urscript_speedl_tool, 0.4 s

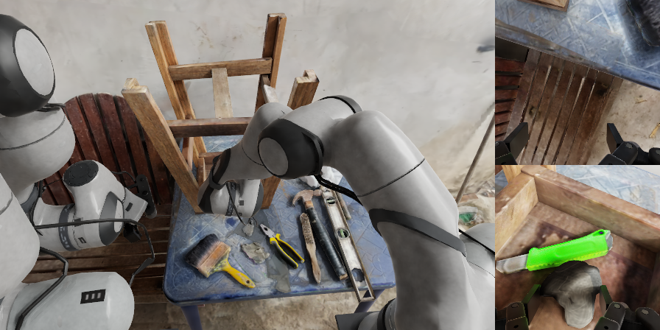R -62 880 746, -19 81 56, 87 -13 47, 68. L -351 786 498, -2 96 26, 37 25 -89, 88. Camera 922, -1 73 68, 100 1 0

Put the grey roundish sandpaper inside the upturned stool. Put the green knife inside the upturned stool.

speedl(in_tool([0.001, -0.001, 0.000, 0.00, 0.00, 0.00]), a=5) # right
rq_move(174) # right
speedl(in_tool([0.002, -0.004, 0.001, 0.01, 0.00, 0.00]), a=5) # left
rq_move(0) # left
